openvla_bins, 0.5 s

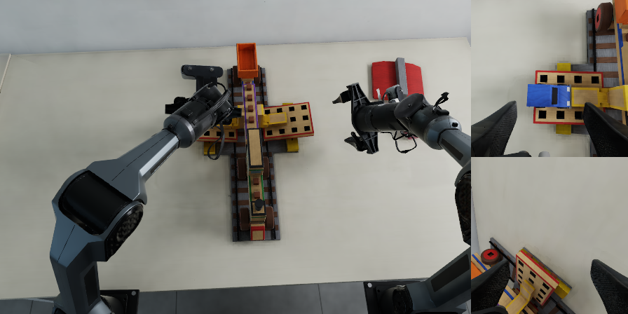R 269 -91 864, -31 -6 95, 34 92 17, 95. L -80 -106 828, -17 -8 98, 99 3 17, 79. Camera 827, 0 -43 -90

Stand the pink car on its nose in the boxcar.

163 122 130 114 129 199 244 128 128 128 128 128 128 203
